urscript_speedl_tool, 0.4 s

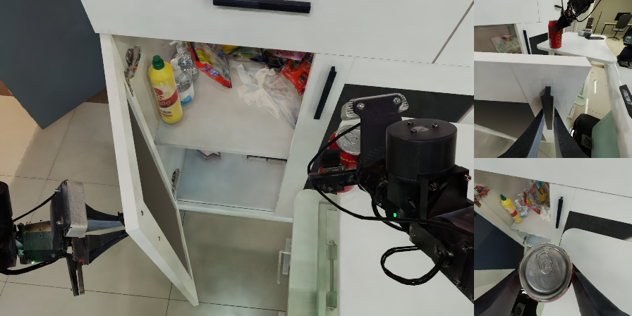R 171 465 269, -11 64 76, 99 0 14, 66. L -172 530 174, 90 34 29, 30 0 -95, 13. Camera 863, 0 87 49, 100 0 0

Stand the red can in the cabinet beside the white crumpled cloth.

speedl(in_tool([0.029, -0.085, 0.080, 0.12, 0.00, -0.09]), a=5) # right
rq_move(111) # right
speedl(in_tool([0.000, 0.000, 0.000, 0.00, 0.00, 0.00]), a=5) # left
rq_move(255) # left
